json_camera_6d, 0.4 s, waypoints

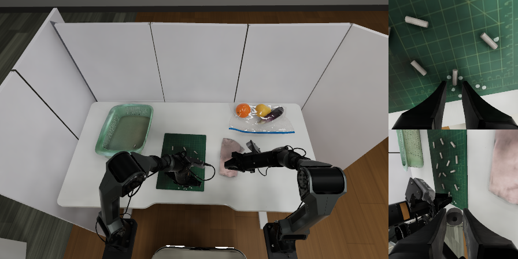R 146 151 939, -78 24 58, 61 51 61, 21. L -49 247 1006, 0 56 83, 94 29 -19, 19. Camera 993, -2 -54 -84
{"right": {"position": [0.146, 0.151, 0.939], "rotation": [0.150, -0.826, 0.543, 0.606, 0.511, 0.609], "gripper": 0.021}, "left": {"position": [-0.049, 0.247, 1.006], "rotation": [0.348, -0.777, 0.524, 0.937, 0.289, -0.195], "gripper": 0.019}}

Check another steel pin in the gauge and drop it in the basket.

{"right": {"position": [0.146, 0.151, 0.939], "rotation": [0.150, -0.826, 0.543, 0.606, 0.511, 0.609], "gripper": 0.000}, "left": {"position": [-0.047, 0.246, 1.007], "rotation": [0.347, -0.780, 0.521, 0.938, 0.286, -0.196], "gripper": 0.020}}
